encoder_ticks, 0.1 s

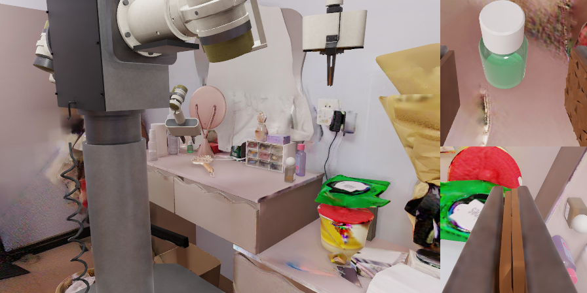R joints 26 34 -108 -72 -101 35, 435 -380 345, 9 2 -100, -34 94 -1, 0. L joints 21 53 -98 159 -90 76, 585 385 73, 63 45 -63, 59 -81 1, 42. Camera -362 -719 322, 72 67 -19, 68 -73 0
2344,2438,817,1225,895,2444,0,2287,2646,928,3856,1022,2913,42

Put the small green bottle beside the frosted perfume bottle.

2344,2438,817,1225,895,2444,0,2313,2643,960,3876,1057,2917,40
